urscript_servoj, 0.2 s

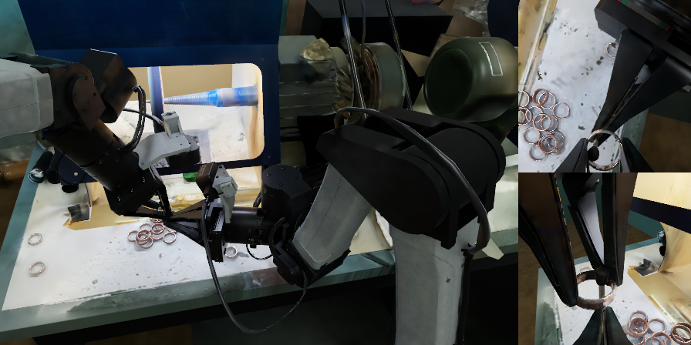R joints 26 113 31 75 -49 0, 301 40 111, 25 96 -9, 96 -26 -10, 2. L joints -23 94 75 -55 23 44, 301 53 147, 7 -46 -88, -94 -33 9, 22. Camera -78 -2 564, 72 -17 -68, -16 -98 7
servoj([0.4570, 1.9693, 0.5354, 1.3026, -0.8559, -0.0048]) # right
rq_move(250) # right
servoj([-0.3955, 1.6463, 1.3141, -0.9661, 0.4088, 0.7615]) # left
rq_move(197) # left

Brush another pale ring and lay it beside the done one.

servoj([0.3938, 1.9694, 0.5336, 1.2958, -0.9625, -0.0042]) # right
rq_move(255) # right
servoj([-0.3943, 1.6409, 1.3162, -0.9633, 0.4254, 0.7638]) # left
rq_move(255) # left
